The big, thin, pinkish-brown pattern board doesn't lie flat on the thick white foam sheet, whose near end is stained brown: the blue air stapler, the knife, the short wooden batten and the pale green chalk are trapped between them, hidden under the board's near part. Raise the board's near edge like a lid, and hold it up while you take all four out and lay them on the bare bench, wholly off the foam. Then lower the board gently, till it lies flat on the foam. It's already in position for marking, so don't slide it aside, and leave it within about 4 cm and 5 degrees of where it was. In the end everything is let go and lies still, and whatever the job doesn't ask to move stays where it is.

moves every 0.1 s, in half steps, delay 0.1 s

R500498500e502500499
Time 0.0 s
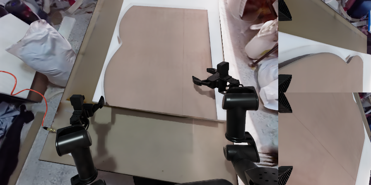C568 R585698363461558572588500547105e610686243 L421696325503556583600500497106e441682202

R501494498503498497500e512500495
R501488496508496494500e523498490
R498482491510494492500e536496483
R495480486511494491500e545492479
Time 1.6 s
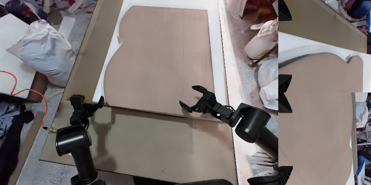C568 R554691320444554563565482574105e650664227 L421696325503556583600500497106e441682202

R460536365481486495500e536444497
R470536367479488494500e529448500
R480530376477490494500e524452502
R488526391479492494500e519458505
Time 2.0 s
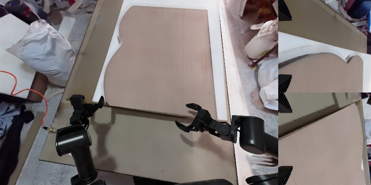C568 R546698293441564549558492581105e657653226 L421696325503556583600500497106e441682202

R492518413485494496500e514466502
R497516433486496496500e510476501
R498510460492496498500e506486502
R500504484e502494501
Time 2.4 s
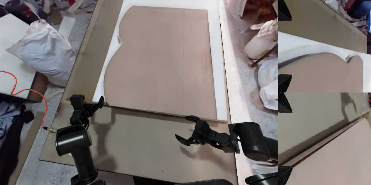C568 R545701277441570540555500583105e660647227 L421696325503556583600500497106e441682202

R500502494
hold
hold
hold
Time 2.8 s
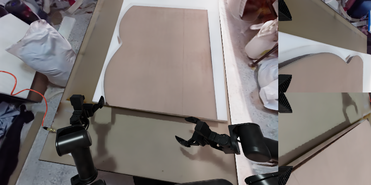C568 R545702276441571539555500584105e660647227 L421696325503556583600500497106e441682201

R498498499500500500460 L510500492502504509460
R498498499500500500460 L523502483504508518460
R500500500500500500461 L544506466505514535463
R501500498500500500476 L560508456506520545478
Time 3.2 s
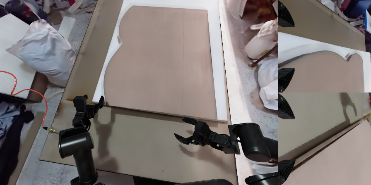C568 R545702276441571539555500584078e660647227 L424695323500554584599510493078e440683196

R500500500500500500492 L576512448507524552494
L577514444506526553500
L584516444506528553500
L579516445506526553500
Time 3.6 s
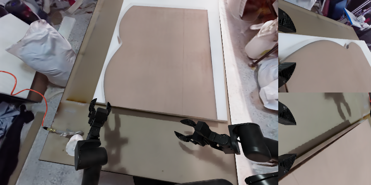C568 R545701276441570539555500584062e660647227 L436695314494547588586548481065e436681179

L580520449504526553500
L575522452506526553500
Re502488507 L567528460506526553500
Re502488507 L559536466504526553500
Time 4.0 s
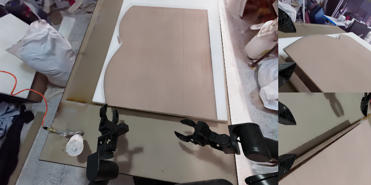C568 R545701276440570539555500584062e660646227 L449697305491538592555579473065e428672169

L545538479505524551500
L532540488506524547500
L521538493504520540500
L514532495503514534500
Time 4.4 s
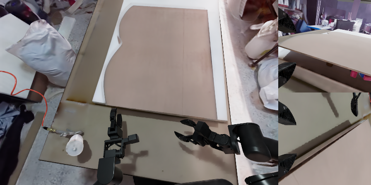C568 R545702276441571539555500584062e660645227 L457703301494530595518594471065e422666171

L511522499502510523500
L509520498500508516500
L502508499502504509500
L501506498
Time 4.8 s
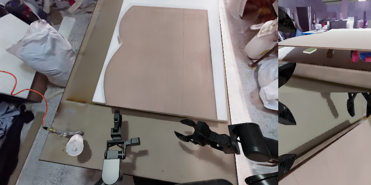C568 R545702276441571539555500584062e660645228 L459706301496527596501596473065e421665172

hold
hold
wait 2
L500506516
L499506535
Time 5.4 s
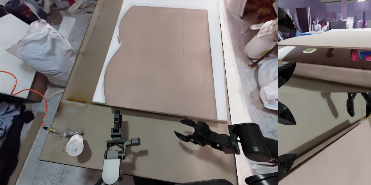C568 R545702276441571539555500584062e660645228 L459707301497527596500596473065e422666173

L497504549
L497504555
L498504547
L498500539499500502500
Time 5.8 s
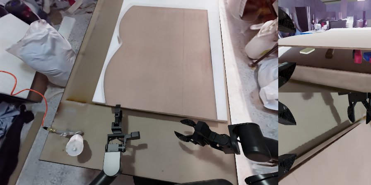C568 R545702276441571539555500584062e660645228 L459709310497527596500596473065e424670178

L498500522
L499496510
hold
hold
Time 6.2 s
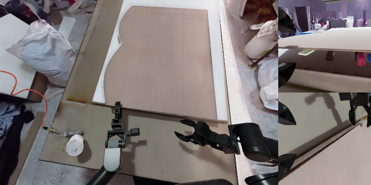C568 R545702276441571539555500584062e660645228 L459709314496528596500596472065e425671181

hold
L502498501500500500460
L502500501500500500460
L500500500501500498460
L500498500500500500463
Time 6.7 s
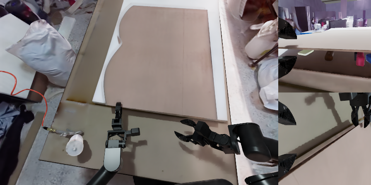C568 R545702276441571539555500584062e660645228 L459709314497528596500596472032e425671181

L498498499500500500474
L498500499500500500488
L500500500500500500492
L500500500500500500492
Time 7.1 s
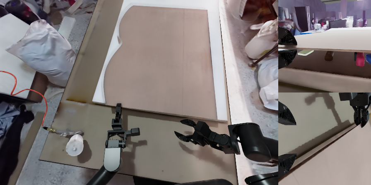C568 R545702276441571539555500584062e660645228 L459709314497528596500596472009e425671181

L500500500500500500492
L499486502
L499472502496500499492
L500446506496500501492
L501420513498500501491
L501386519498500501490
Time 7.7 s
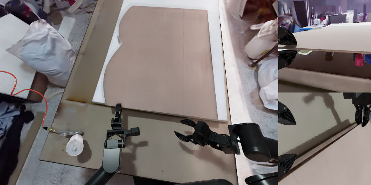C568 R545702276441571539555500584062e660645228 L459706313497534594500594466011e423669182

L502368523498500501490
L502352530499500504490
L502348532499500504490
L505340536499502502490
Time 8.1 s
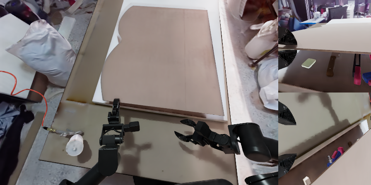C568 R545702276441571539555500584062e660645228 L459687315496544590499590456011e419664189

L506340539499502502490
L507342541501500502490
L507344541501500502490
L506348545499500504490
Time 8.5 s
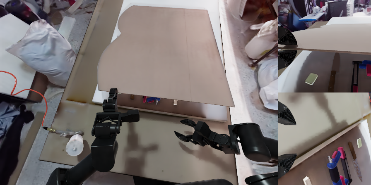C568 R545702276441571539555500584062e660645228 L460662321496552585498585448011e418658205

L504350547497500503490
L505354551497500503490
L505356551497500503490
L507362552498500501490
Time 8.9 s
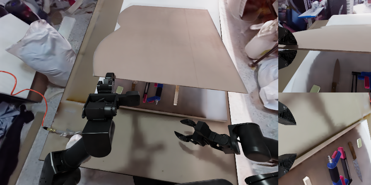C568 R545702276441571539555500584062e660645228 L461638329495559581496580441011e422647223

L507366552498500501491
L504384547498500501491e524404556
L504398540498500501491e520406541
L502422530
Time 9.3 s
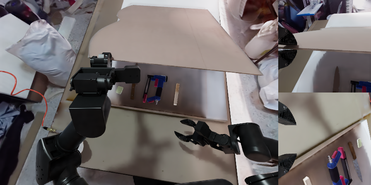C568 R545702276441571539555500584062e660645228 L462617338495564577495576436010e427631237

L502440521501498502491
L499464510
L499476504e498478499
L498482501e495484497
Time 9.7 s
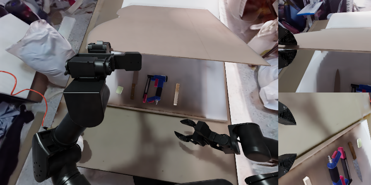C568 R545702276441571539555500584062e660645228 L463610341494566575494575434010e430623241

L498482501
L498482501
L498482501
L498484501
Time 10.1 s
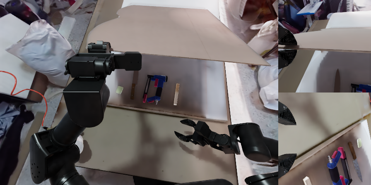C568 R545702276441571539555500584062e660645228 L463610341494566575494575434010e429622240

L498486501
L498490501
L498492501
L498496499
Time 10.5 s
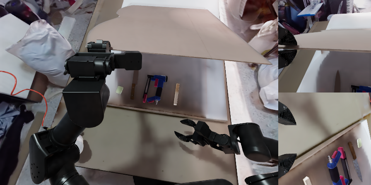C568 R545702276441571539555500584062e660645228 L463609341494565576494576435009e429621241

hold
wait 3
R503502513498508499485
R503504526498516499485
R505506551496530499489
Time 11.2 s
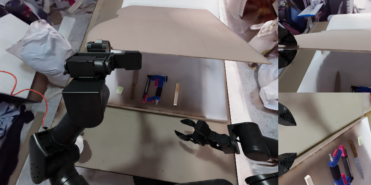C568 R546702278443571541558500581055e659648228 L463608341494564576495576435009e429621241

R507510566494540498500
R503510580494544498500
R503512582494546500500
R504510584494548500500
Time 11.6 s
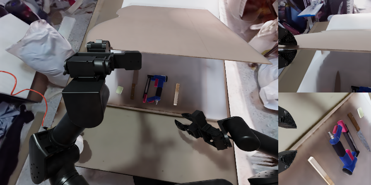C568 R549705292459575553580501560048e650661233 L463608341494564576495576435009e429621240

R505512582492548500500
R502512583494548500500
R503512582494548500500
R503514580492548500500
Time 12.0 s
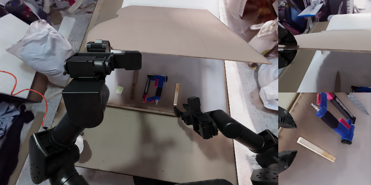C568 R552707309482578560596502527048e637672240 L463608341494564576495576435009e429621240

R503514580492548498500e459484576
R502512575494546498500e503410619
R511510573495540495500
R515506560498530493500
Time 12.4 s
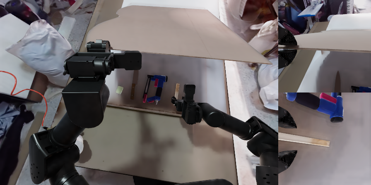C568 R552711324502582558600503492048e629667255 L463608341494564576495576435009e429621240

R512500549500522494500
R504500524501510496500
R499498510
R496502499
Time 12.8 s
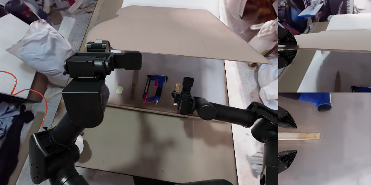C568 R555711332513582556598500478048e627655267 L463608341494564576495576435009e429621240

R496500499
R496500501
R496500501
R496500499
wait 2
R495512505
R492524512
R496538514
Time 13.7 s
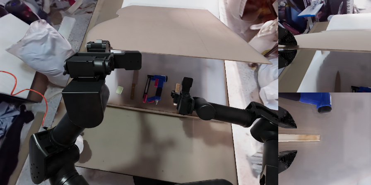C568 R553713333512582557598500479048e627655267 L463608341494564576495576435009e429621240

R499544512e488500507
R501540504e492496506
R503528503
R502514501
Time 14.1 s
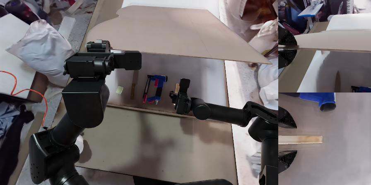C568 R553720335512582556598500479048e625656268 L463608341494564576495576435009e429621240

R502506501
hold
hold
R500502500498500499460
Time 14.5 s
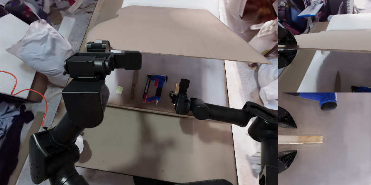C568 R553721335512582556598500479048e624656268 L463608341494564576495576435009e429621240

R500502500498500499460
R502498501500500500462
R502500501500500500480
R502500501500500500483
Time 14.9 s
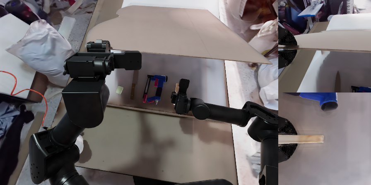C568 R553722335512582556598500479017e624656268 L463608341494564576495576435009e429621240

R502500501500500500483
R502500501500500500483
R500484500
R500468500
R499442502
R499426504
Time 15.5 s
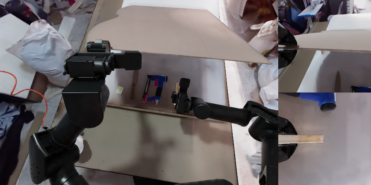C568 R553718335513582555598499479017e625654269 L463608341494564576495576435009e429621240

R497424505
R497432505e507448521
R499462504e505458518
R501482504
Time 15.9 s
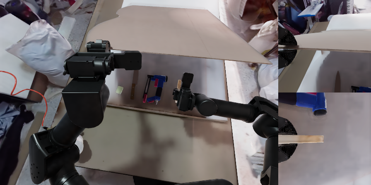C568 R553705335512582555598500478017e626648271 L463608341494564576495576435009e429621240

hold
hold
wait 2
R496500493500492500490
R492500483500484500490
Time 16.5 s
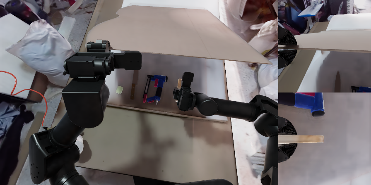C568 R553704335512582556598500480017e627646272 L463608341494564576495576435009e429621240

R486500469500472500490
R478500459500462500490
R476500450500456500490e537466487
R475498448500452500490e537464487
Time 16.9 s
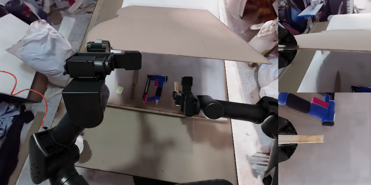C568 R549704328498582557600500502017e632643270 L463608341494564576495576435009e429621240

R477498448501450498490
R476498450501452498490
R477498448500452500490
R475498448502452501490
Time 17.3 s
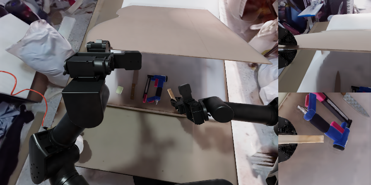C568 R543704317478582552592500538017e639637267 L463608341494564576495576435009e429621240

R477498448502452501490
R475498446500452500490
R476498450501452498490
R474498450501452498490
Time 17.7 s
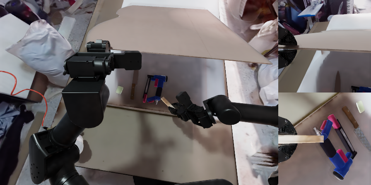C568 R537704305460582541573500569017e642634265 L463608341494564576495576435009e429621240

R477498448500452500490
R475498448500452500490
R477504448502452501490e495508503
R471508447502452501490e490512506
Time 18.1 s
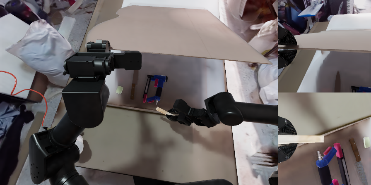C568 R532705294449582525544500590017e642632265 L463608341494564576495576435009e429621240

R473542445498458499490
R472570449500460500490
R486596459496478499490
R496602476496494499490
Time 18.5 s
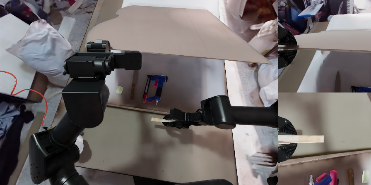C568 R527714286443581510515498599017e640637266 L463608341494564576495576435009e429621240

R502590486
R500574485
R498552491e492534492
R500540494e494528492
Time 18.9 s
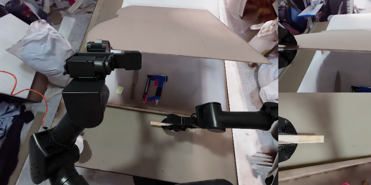C568 R527730283443582509514499599017e638644265 L463608341494564576495576435009e429621240

R499520498
R498506499
hold
hold
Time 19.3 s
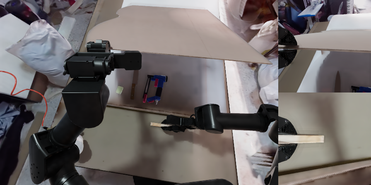C568 R527733283443582508514500599017e637646264 L463608341494564576495576435009e429621240

R498502499498500499540
R498502499500500500540
R499500502500500500537
R500500500500500500519
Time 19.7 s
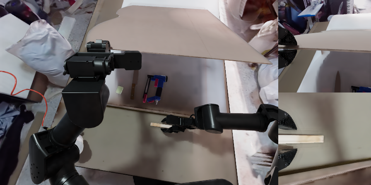C568 R527734283443582508514500599046e637647265 L463608341494564576495576435009e429621240

R500500500500500500507
hold
hold
hold
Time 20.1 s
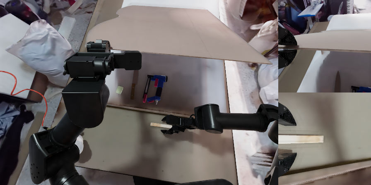C568 R527734283443582508514500599059e637646265 L463608341494564576495576435009e429621240

hold
R500480500
R500460500
R498420506
R500392506502502501500
R495390532504520501500
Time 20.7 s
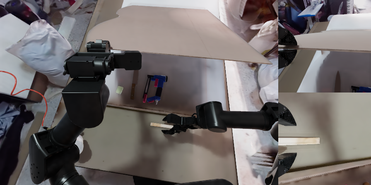C568 R527723282444583507515502599059e638643266 L463608341494564576495576435009e429621240

R494402552504534501500
R492436560504542501500
R493464564504546501500e483518508
R495490557499546502500e480528505
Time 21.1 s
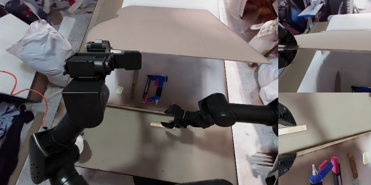C568 R526707292448582523540499592059e637639268 L463608341494564576495576435009e429621240

R493498556499548502500
R496502555498548499500
R494502552498546499500
R496504555500546500500
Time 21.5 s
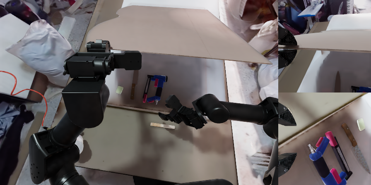C568 R526705304459582540570499572059e632644270 L463608341494564576495576435009e429621240

R494504552499546502500
R494504552498548501500
R494504552498548499500
R492504552500546500500
